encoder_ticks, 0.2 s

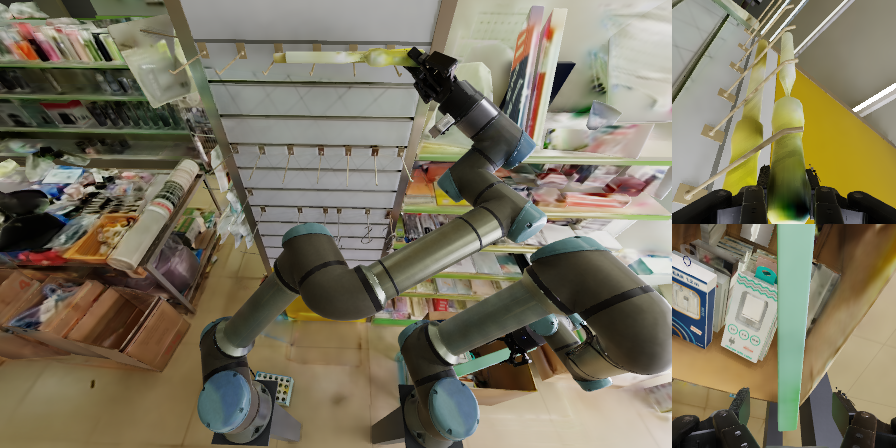R joints 14 -53 117 -126 -91 -182, 221 -620 1027, -14 45 -88, -95 -30 0, 70. L joints 24 -46 28 -119 39 22, 567 -147 1936, 51 74 44, -65 1 76, 31. Camera -85 6 2110, 67 1 -74, 3 -100 0
2211,1448,3374,613,1010,-25,70,2324,1524,2372,694,2492,2294,31

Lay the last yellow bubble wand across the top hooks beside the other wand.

2211,1448,3374,613,1010,-25,70,2323,1517,2394,679,2492,2294,0
